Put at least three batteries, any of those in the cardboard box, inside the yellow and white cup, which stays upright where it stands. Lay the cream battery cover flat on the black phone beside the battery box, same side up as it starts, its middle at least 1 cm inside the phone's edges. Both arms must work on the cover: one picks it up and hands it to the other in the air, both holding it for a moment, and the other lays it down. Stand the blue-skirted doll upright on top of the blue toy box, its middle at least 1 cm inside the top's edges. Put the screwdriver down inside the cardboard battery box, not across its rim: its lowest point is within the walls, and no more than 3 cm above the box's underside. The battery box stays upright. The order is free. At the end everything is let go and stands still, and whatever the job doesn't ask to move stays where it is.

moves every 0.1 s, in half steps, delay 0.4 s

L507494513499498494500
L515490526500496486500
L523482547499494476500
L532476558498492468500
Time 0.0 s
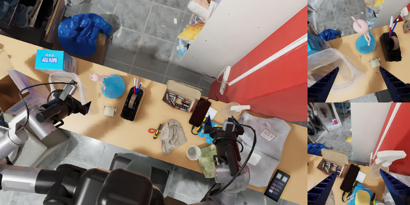C584 R572774263502558582600500497104e571775162 L411777283528583548586500449104e345723208

L538478577498490464500
L547484586497490459500
L539514569497492477500
L529544548498496496500
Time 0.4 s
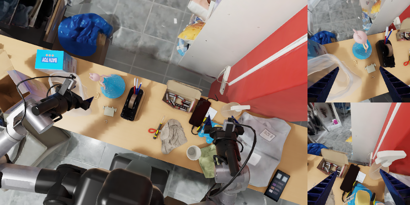C584 R572774263502558582600500497104e571775162 L415774290538579547587488451104e346721210

L525546527
L514536520
L507518511
L500508502
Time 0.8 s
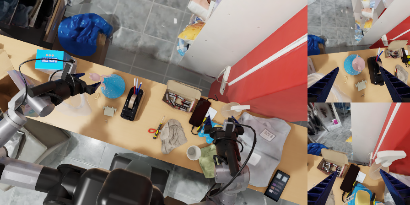C584 R572774263502558582600500497104e571775162 L424772304552570549584469456104e350714218

hold
hold
hold
hold
